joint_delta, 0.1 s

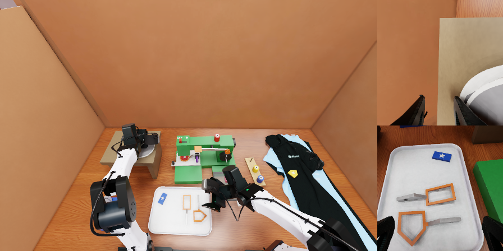R joints 32 79 40 -13 -40 -39, 218 10 136, 8 79 -61, 100 -9 0, 87. L joints 13 102 76 -6 12 97, 517 340 228, 86 -1 -52, -52 -1 -86, 30. Camera -41 52 863, 70 5 -71, 3 -100 -3

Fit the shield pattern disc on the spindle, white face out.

R500500500500500500501 L494530602394487509499
